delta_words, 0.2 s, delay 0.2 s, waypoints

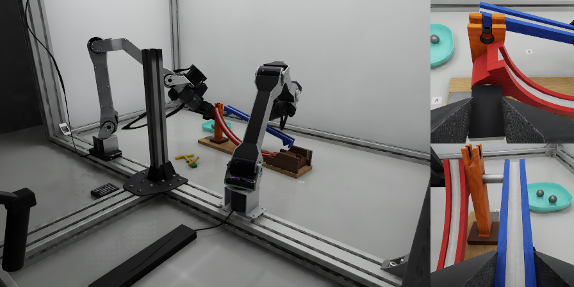R 149 378 1242, -64 48 61, 69 0 72, 28. L -27 358 1250, 53 66 54, 71 0 -70, 26. Camera 500, 0 36 93, 100 0 0

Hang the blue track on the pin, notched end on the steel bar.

R left 8 near 8 tipnear 1 cw 1 close 28 L right 1 tipright 1 close 26
